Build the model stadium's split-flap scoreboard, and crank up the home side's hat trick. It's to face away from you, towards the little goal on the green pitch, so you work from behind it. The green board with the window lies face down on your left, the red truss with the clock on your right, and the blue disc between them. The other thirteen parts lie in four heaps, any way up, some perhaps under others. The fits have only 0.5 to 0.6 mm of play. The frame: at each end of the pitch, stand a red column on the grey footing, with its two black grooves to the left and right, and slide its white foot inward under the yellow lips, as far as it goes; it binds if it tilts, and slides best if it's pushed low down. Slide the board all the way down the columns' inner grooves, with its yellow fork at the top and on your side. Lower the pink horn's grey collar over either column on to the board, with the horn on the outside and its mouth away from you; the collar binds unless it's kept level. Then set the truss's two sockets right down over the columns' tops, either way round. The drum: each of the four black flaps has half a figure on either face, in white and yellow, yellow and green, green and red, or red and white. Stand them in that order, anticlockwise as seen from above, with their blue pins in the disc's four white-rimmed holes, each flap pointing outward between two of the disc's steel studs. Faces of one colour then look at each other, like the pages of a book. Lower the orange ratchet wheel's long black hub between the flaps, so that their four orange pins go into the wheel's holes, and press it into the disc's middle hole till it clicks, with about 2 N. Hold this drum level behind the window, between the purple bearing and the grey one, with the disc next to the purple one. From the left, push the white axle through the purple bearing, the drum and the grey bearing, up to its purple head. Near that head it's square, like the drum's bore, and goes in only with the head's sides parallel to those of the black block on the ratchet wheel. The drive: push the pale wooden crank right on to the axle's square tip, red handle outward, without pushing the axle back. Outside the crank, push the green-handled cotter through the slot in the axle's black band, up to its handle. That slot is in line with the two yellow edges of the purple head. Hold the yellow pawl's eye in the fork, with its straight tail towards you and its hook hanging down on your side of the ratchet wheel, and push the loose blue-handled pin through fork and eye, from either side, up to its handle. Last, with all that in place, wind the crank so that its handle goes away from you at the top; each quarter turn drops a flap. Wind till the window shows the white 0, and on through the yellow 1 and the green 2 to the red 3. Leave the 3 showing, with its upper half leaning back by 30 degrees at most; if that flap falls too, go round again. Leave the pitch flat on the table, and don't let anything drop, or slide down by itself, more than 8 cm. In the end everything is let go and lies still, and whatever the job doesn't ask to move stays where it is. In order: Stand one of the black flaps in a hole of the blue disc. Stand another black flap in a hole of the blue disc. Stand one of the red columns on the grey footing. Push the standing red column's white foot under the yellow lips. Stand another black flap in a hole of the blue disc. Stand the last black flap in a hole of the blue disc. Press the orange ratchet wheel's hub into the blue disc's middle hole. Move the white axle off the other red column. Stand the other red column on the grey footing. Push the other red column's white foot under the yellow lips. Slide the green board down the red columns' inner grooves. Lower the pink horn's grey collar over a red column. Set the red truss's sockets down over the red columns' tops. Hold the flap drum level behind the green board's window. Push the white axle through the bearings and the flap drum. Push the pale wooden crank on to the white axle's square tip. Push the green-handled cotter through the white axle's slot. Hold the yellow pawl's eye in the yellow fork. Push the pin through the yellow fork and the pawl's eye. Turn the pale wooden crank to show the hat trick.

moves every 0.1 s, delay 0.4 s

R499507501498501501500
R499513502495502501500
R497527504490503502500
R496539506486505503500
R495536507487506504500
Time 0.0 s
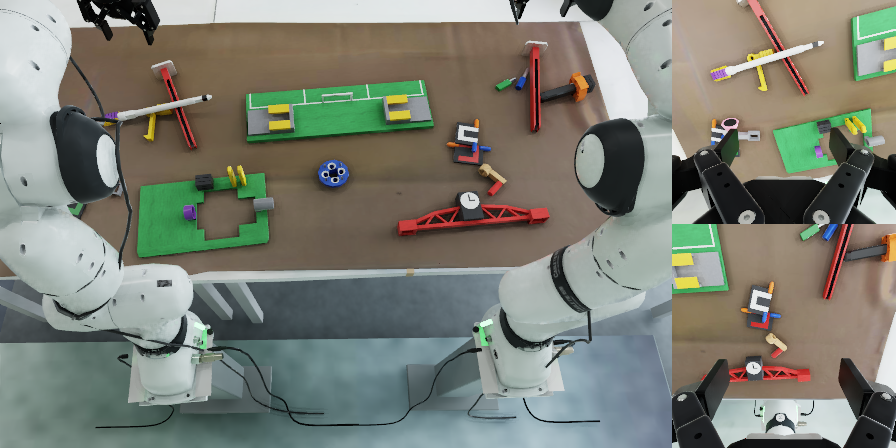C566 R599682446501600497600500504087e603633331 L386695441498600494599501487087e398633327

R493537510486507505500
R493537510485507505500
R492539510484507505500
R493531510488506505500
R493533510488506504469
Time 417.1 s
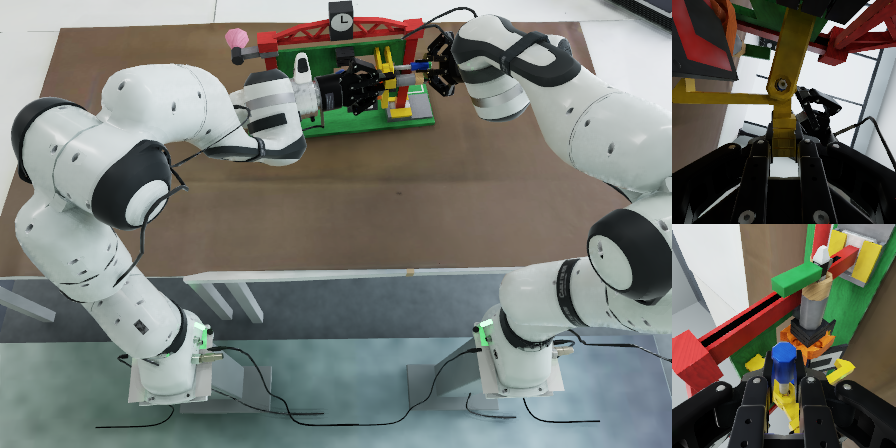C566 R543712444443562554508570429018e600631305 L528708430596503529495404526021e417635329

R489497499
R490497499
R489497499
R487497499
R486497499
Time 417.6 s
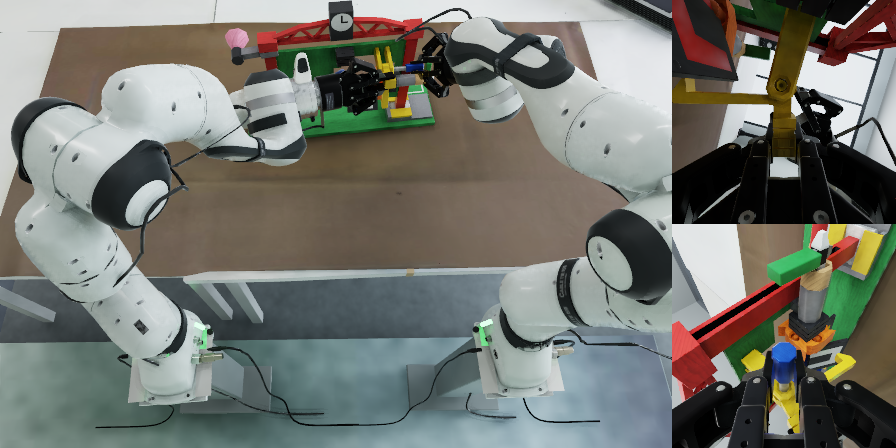C566 R540712443443562554508569428018e599631305 L528708430596503529495404526021e417635329

R486497499
R487497499
R488497499
R488497499 L502499500
R488497499 L503499499
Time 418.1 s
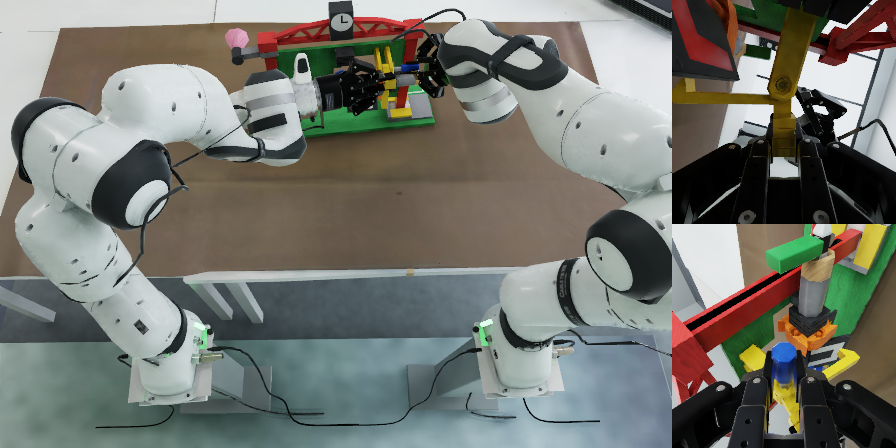C566 R537712443444562554508569428018e599631306 L528708430596503529495404526021e417635329

R488497499 L503498499500501500490
R488497498500499502490 L505498498
R487497498 L507498497500502500490
R488497498 L508497496
R487497497500498503490 L509497496
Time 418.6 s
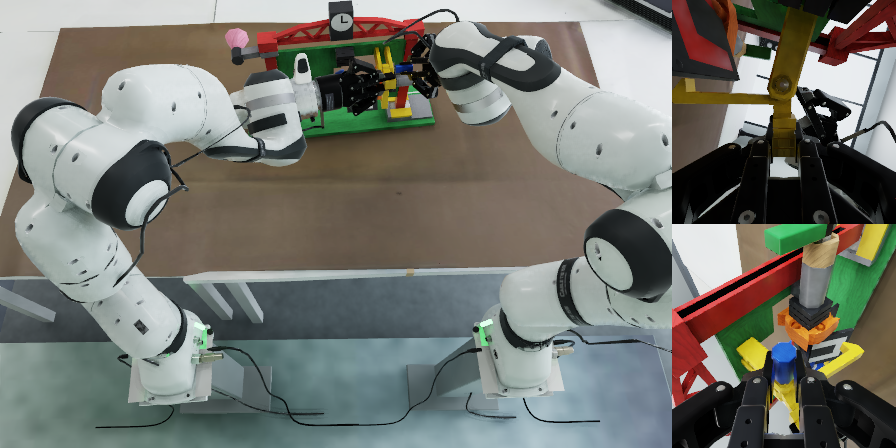C566 R534712442444563554508569428018e598631307 L528708430596503529495404526021e417635329

R485496496500498503490 L510497495
R488497497 L508497496
R491497499500499502490 L506498497
R492497499 L506498498
R495498500501500502490 L504498499
R498498501 L502499500500501500490
R498498501 L502499500
R498498501 L502499500
R498498501 L502499500
R498498501 L502499500
R498498501 L502499500
R498498501 L502499499
R498498501 L502499499
R498498501 L502499499
R498498501 L502499499
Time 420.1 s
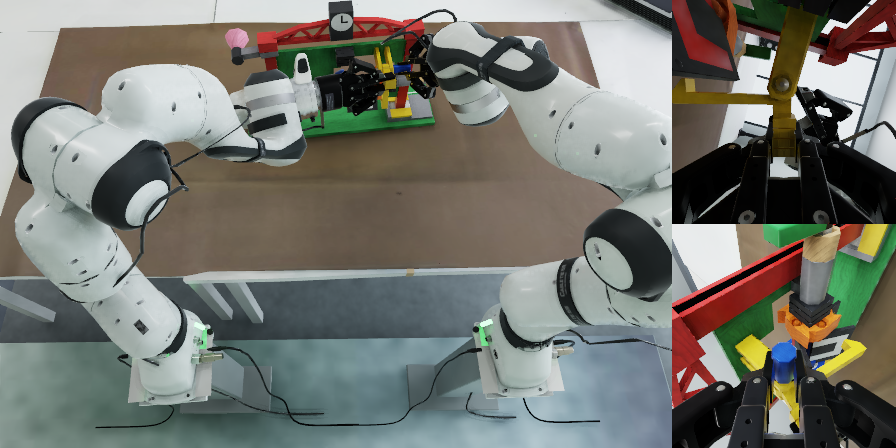C566 R533712442443562554508569428018e598631307 L528708430596503529495404526021e417635329

R498498501 L502499499
R498498501500501500514 L502499499500501500514
R498498501500501500512 L502499499500501500512
R498498500500501500512 L502499499500501500512
R499500500500501500505 L501501500499501500506
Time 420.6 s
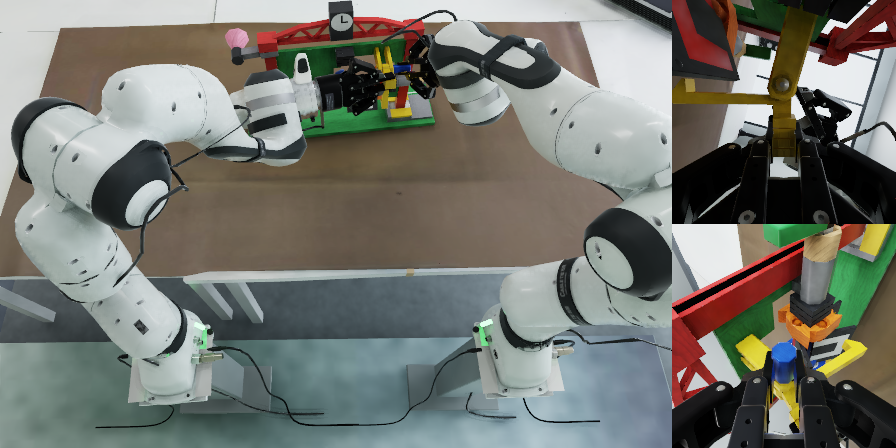C566 R533712442443561554507570429018e598631307 L528708430596503529495404526021e417635329

R503505499 L498506500
R504505498 L496508501
R504504498 L496508501
R504503498 L496507502
R503503498 L496506502
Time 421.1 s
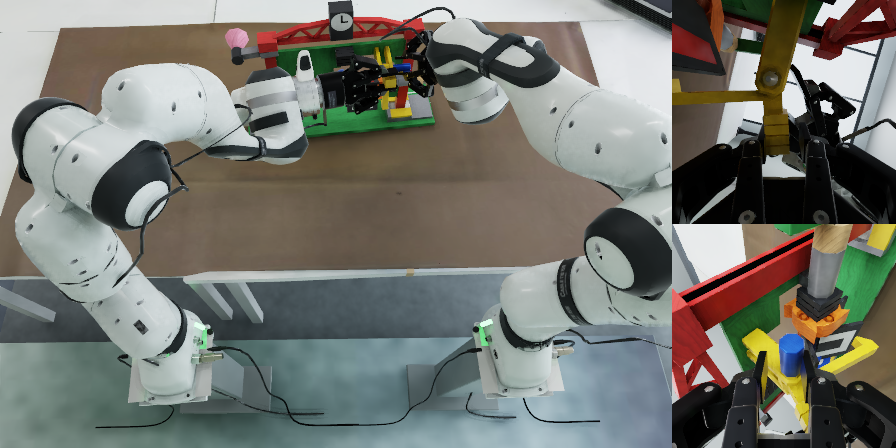C566 R531711443442561555507571429030e598631308 L529706430596502527495403525033e417635329

R503502498 L496504502
R503502498 L497502502
R503502498 L498500501
R502501498
R502501498 L499498500
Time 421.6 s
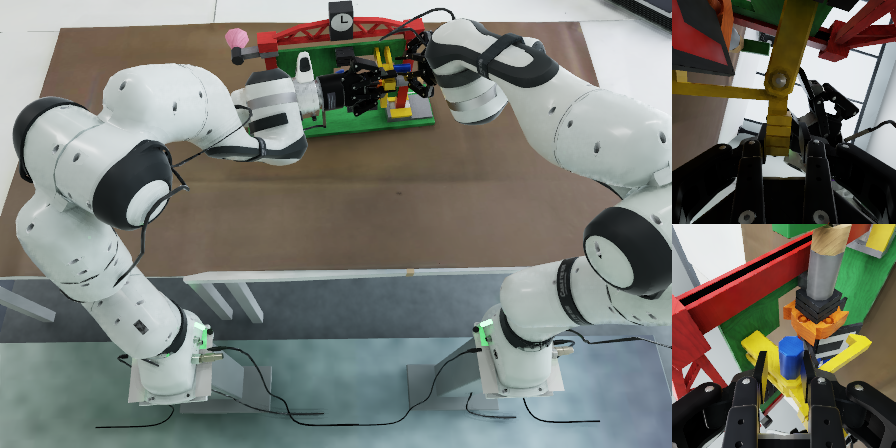C566 R531711443443561555507570429030e598631308 L529708430596503527495404527033e417636330

R501500498 L498498499
R500499498 L490496497
R500498498 L483494495
R502496496 L467491491498500501500
R504493494 L453486487496499502500
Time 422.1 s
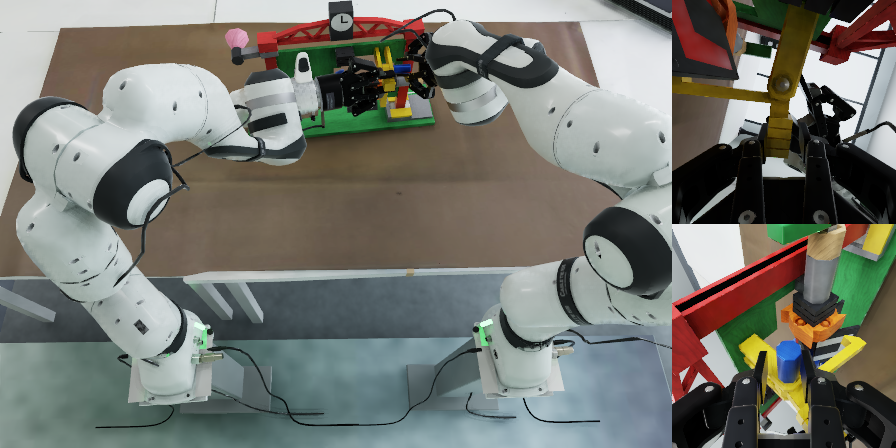C566 R532712443443561555506570429030e598631308 L528708430596503528496404527033e417635330

R511486488500499499500 L435482483492498506500
R516480482501498498500 L423480480488498510500
R522472476504496492500 L413480479483496514500
R526467471507494488500 L409481479480495517500
R527465471512491480500 L407483479478493518500
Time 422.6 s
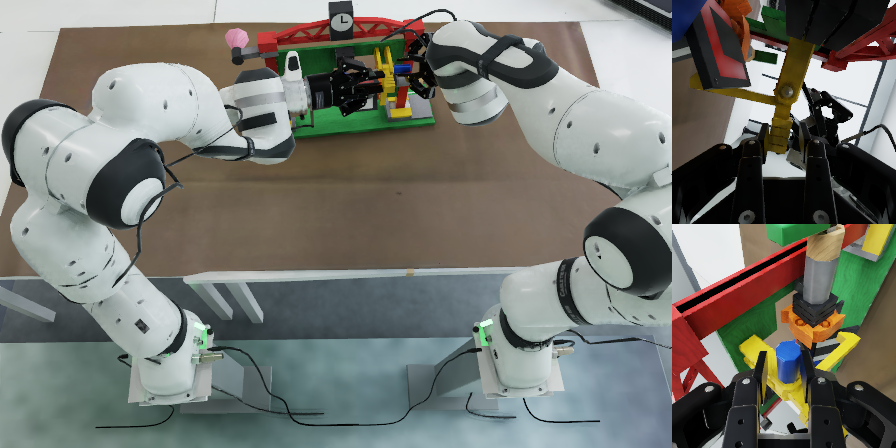C566 R532712443444561555506570429030e598631306 L520709430596507527499404530033e413634327

R526466472516489473500 L408485480478491518500
R525470475518485468500 L409487481478490518500
R524473478519482466500 L411488481479489519500
R525476481519478465500 L412489482480488519500
R526478484519475464500 L414488482481487519500
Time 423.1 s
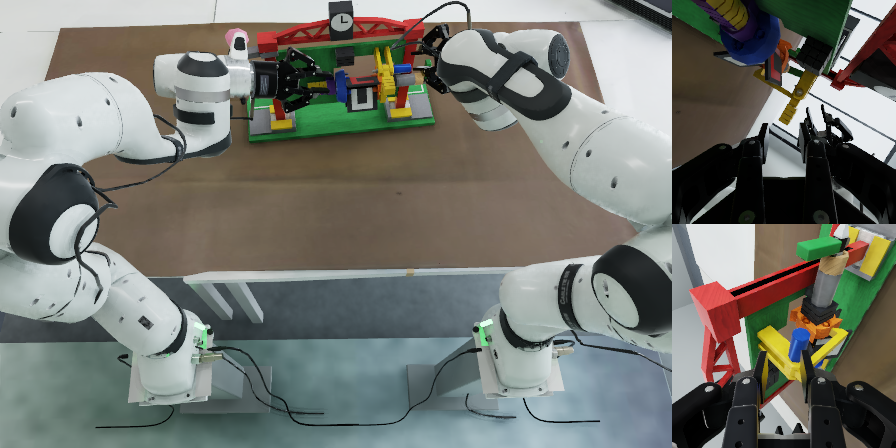C566 R540701438449563559519575437030e599632294 L489706426591534525517417553033e397630311

R525480487518473465500 L415489483482486519500e504507457
R525482489517471466500 L417489484482486519500e511505465
R524485491517469467505 L418488486483485520500
R521487492516467468505 L419487489484485521500
R517492493516465470506 L420486491485484522500
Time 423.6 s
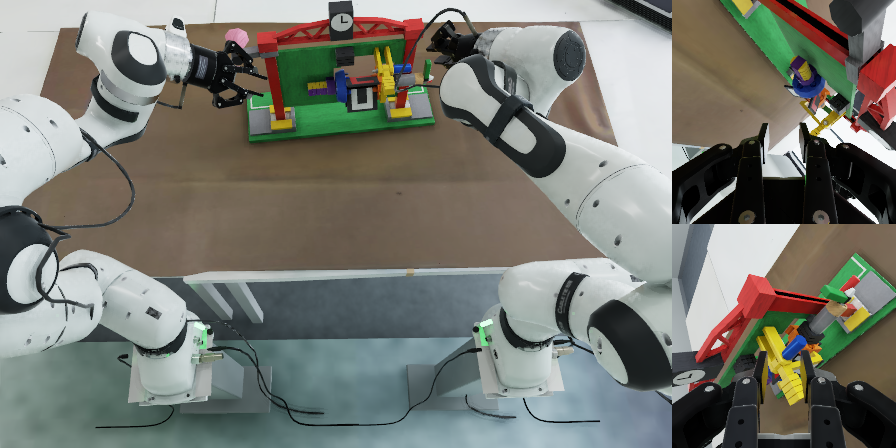C566 R547691433461564566561572466030e599637280 L453705421574564521527443578033e388632294

R515496494516463472500 L421485492486484522500
R513501496517462475500 L422485492487483523500
R512505498518461477500 L421486493488482523500
R509510502519461480500 L421487495489482524500
R507514505519461482500 L421488497489482524500
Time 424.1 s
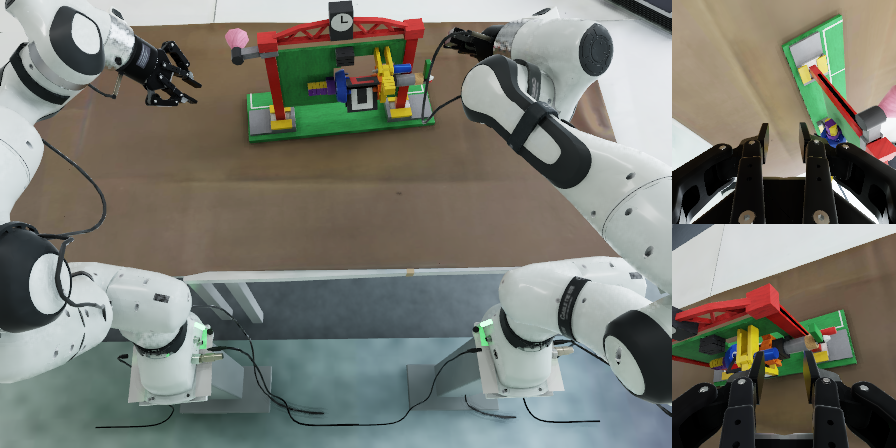C566 R556685432462564567589544509035e605638276 L418703414549586515522472593033e392633286

R505519509520462486500 L428490499490484522500
R503523513520462489500 L435491502491485520500
R500528516521463493500 L453493504494489515500
R498529519521463497500 L467494505495492512500
R496530522522464501500 L484495506497496507500
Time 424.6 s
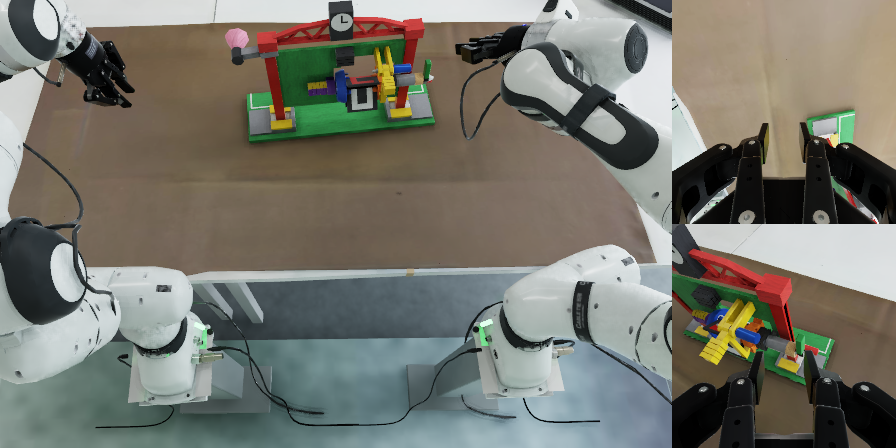C566 R561687432447560561581513557035e622639282 L385700408518598508503492600033e397632286

R494531523522463505500 L496496506498499504500
R493534524523462510500 L502496506
R492536525524461514500 L504496505
R491541529525462518500 L504496505
R490546532525463521500 L504496505
